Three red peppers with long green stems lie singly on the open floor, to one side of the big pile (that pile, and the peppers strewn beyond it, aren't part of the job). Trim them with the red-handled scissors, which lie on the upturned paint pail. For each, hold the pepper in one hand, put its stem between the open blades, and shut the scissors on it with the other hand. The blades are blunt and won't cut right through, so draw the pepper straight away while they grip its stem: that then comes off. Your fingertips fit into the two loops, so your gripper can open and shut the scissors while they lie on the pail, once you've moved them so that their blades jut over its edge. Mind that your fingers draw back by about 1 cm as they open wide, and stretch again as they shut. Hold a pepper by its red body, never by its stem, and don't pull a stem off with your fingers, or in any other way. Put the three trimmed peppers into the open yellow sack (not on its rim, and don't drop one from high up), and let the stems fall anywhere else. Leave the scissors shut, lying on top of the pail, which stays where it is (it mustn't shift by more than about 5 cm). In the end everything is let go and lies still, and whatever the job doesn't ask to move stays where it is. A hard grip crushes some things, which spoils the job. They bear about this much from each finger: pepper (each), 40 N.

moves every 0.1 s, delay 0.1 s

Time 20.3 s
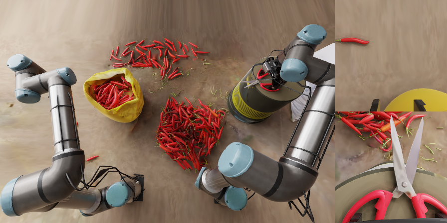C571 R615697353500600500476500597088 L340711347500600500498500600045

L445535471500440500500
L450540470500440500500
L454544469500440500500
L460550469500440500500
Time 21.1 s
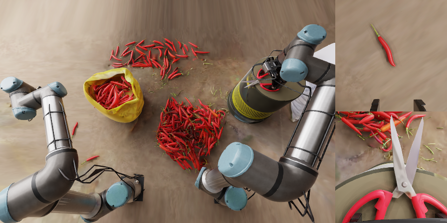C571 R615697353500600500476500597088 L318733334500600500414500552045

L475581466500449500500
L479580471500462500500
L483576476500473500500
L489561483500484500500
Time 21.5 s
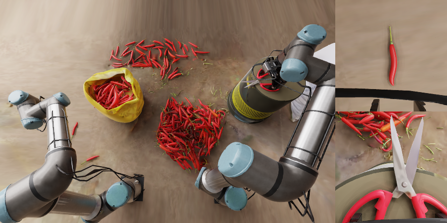C571 R615697353500600500476500597088 L312751327500600500401500515045

L494548489500491500500
L497531494500496500500
L499519497
L499511498
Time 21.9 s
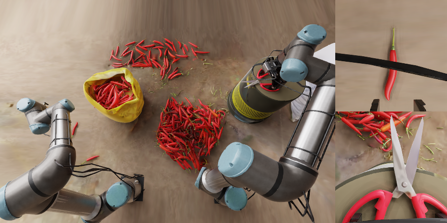C571 R615697353500600500476500597088 L310762324500600500400500508045

L500506499
L500503499
hold
hold
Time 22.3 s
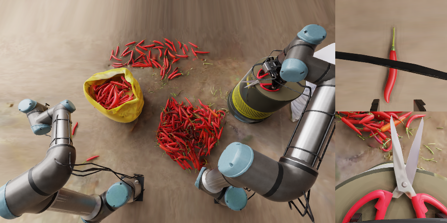C571 R615697353500600500476500597088 L310763324500600500400500507045

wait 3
L500503496
L500507492
L500518482
L500528473
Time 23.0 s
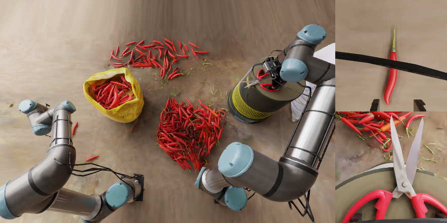C571 R615697353500600500476500597088 L310765323500600500400500507045

L500539470500499500500
L500547469
L500548475
L501547481
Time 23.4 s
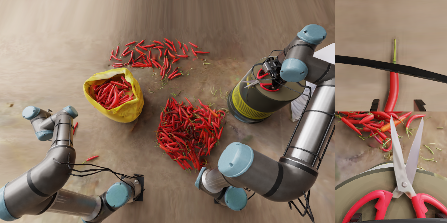C571 R615697353500600500476500597088 L310774316500600500400500507045

L501538488
L501529493
L500519497500500500485
L500512498500500500485
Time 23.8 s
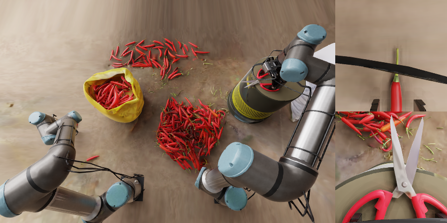C571 R615697353500600500476500597088 L310783313500600500400500506045

L500507499500500500460
L500504500500500500460
L500502500500500500462
L500501500500500500469
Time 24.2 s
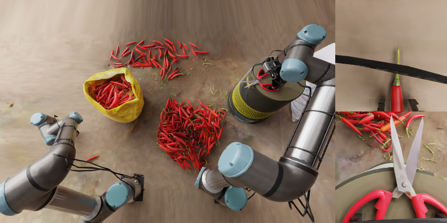C571 R615697353500600500476500597088 L310784313500600500400500506022

L500500500500500500478
L500500500500500500487
L500500500500500500487
L500494500500500500487
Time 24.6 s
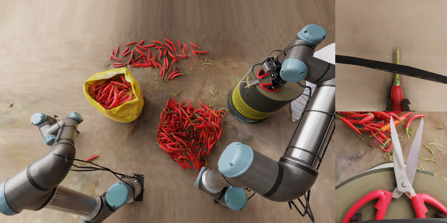C571 R615697353500600500476500597088 L310784313500600500400500506012

L501488500
L506471499
L510454499501501500490
L526436497502504501490
L541423494503508501490
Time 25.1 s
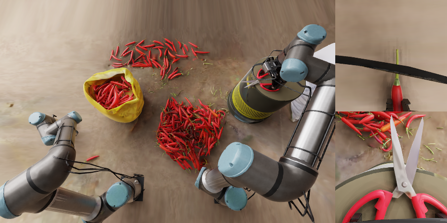C571 R615697353500600500476500597088 L311778312500600499400500507012

L562420491505515502490
L578421487507521502490
L592428484510530504490
L600435483512537504490
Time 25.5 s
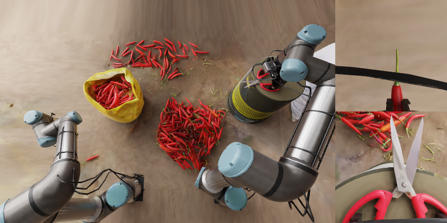C571 R615697353500600500476500597088 L326758309499600504402498520012

L605444481514545506490
L608451481516552507490
L609458481518556508490
L609463481519559509490
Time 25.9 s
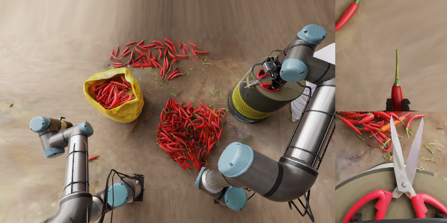C571 R615697353500600500476500597088 L351745304499599517417490554012

L610467482520560510490
L610470482520560511490
L611472485521560512490
L611473487522559512490
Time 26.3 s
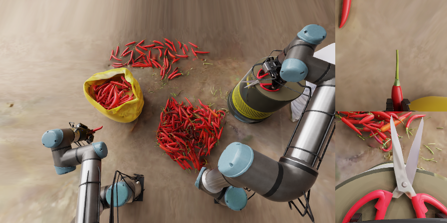C571 R615697353500600500476500597088 L378737299504595532454473584012

L611474490522559513490
L612474493523559513490
L612475497524558513490
L612475500525558513490
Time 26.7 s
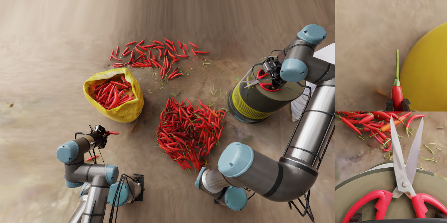C571 R615697353500600500476500597088 L405730296514588546502454589012

L612476505526557513490
L613476508527556513490
L613476513529556513490
L614476516530555513490
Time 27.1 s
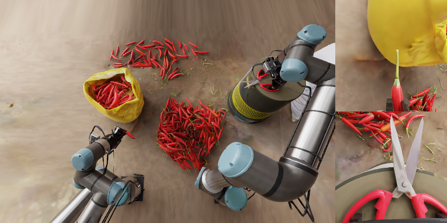C571 R615697353500600500476500597088 L432725297529579554545439565012

L614477521532554513490
L613478524533554513490
L613480529534553512490
L612481532536552512490
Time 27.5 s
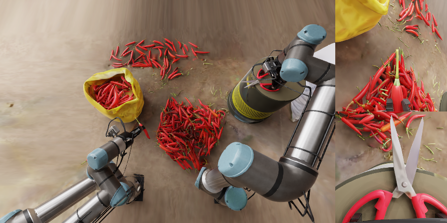C571 R615697353500600500476500597088 L459719302547568556572433520012

L610482537537551511490
L609483541539550510490
L608483546541549508490
L606484549542548507490
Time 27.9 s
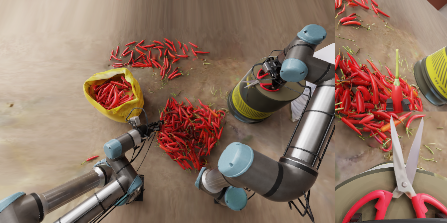C571 R615697353500600500476500597088 L486715310566556551574441468012

L606485551544547505490
L606486553545546504490
L608486553544543502490
L609487554542540501490
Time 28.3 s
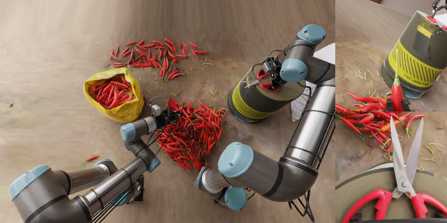C571 R615697353500600500476500597088 L512711321582542538554463424012

L610488553537534499490
L610488552533529498490
L609489550526522498490
L608490548521517498490
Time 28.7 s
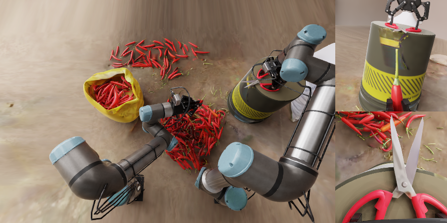C571 R615697353500600500476500597088 L539708333592531525529488405012

L602492542514511498490
L595493537509507499490
L581495529505504499490
L569496523503502500490
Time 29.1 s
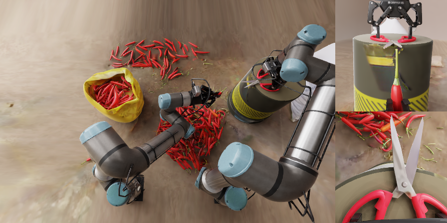C571 R615697353500600500476500597088 L563706342594526520521499402012

L553497516
L539498511
L526498507
L515499504
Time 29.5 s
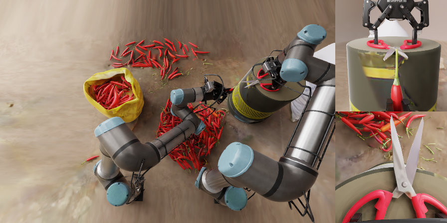C571 R615697353500600500476500597088 L576706346595526519520500402012

L509499502
L505499500
L503499500
L502499499
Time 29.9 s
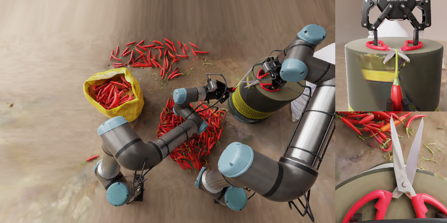C571 R615697353500600500476500597088 L577706346595526519520500402012

hold
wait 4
L503499502
L506499503
L514499506
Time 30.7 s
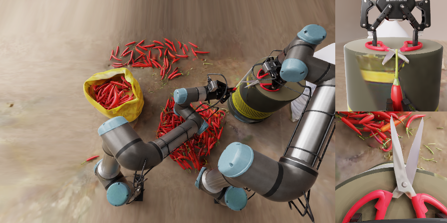C571 R615697353500600500476500597088 L578705346595526519520500402012

L522499508
L525500508
L526500508
R500496500500500500488 L522500506
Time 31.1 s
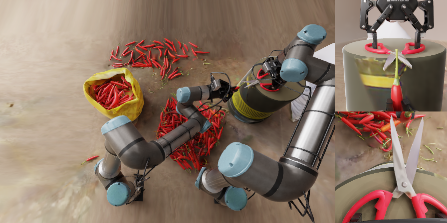C571 R615697353500600500476500597088 L583705348595526519520500402012

R500493500500500500488 L518501505
R500491500500500500473 L512501503
R500491501501500500473 L507501502
R500493501500500500466 L504501501
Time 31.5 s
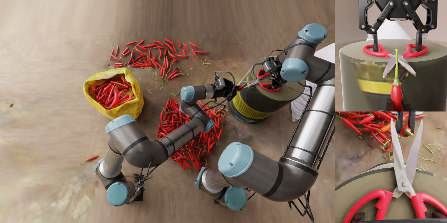C571 R615696353500600500476500597076 L587705349595526519520500402012

R500494501500500500472
R500496501500500500460
R500498500500500500460
R500498500500500500460
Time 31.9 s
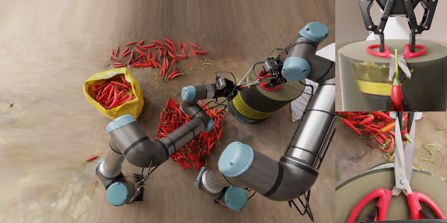C571 R615695353500600500476500597049 L588705349595526519520500402012

R500499500500500500460
R500499500500500500460
R500499500500500500460
R500500500500500500460
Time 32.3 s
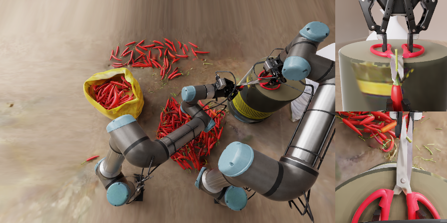C571 R615694353500600500476500597044 L588705349595526519520500402012

R500500500500500500460
R500500500500500500460
L499502500
L498503500
L497507500
L497510500
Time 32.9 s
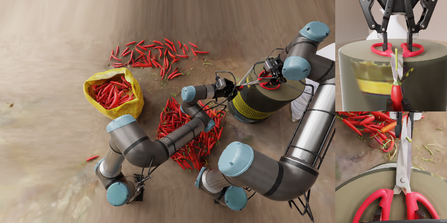C571 R615694353500600500476500597043 L588706349595526519520500402012

L494513499
L491515499
L477515495
L464514492
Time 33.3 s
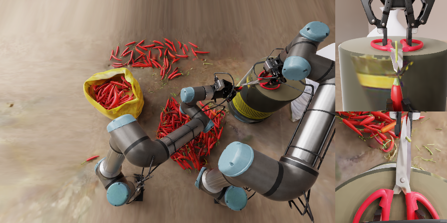C571 R615694353500600500476500597042 L586709348595526519520500402012

L442508492499499501490
L424500493498497502490
R500501500500500500514 L408494497495492505490
R500503500500500500510 L396491500492488508490
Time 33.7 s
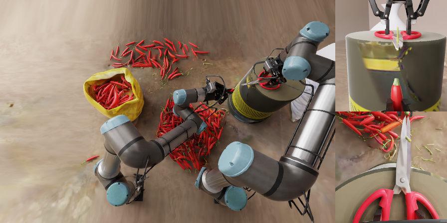C571 R615694353500600500476500597042 L572711347594528520521499402012

R500504500500500500524 L390489503488483513490
R500506500500500500524 L385488505485478516490
R500507500500500500536 L383488506482474519490
R500507499500500500524 L382488507480472520490
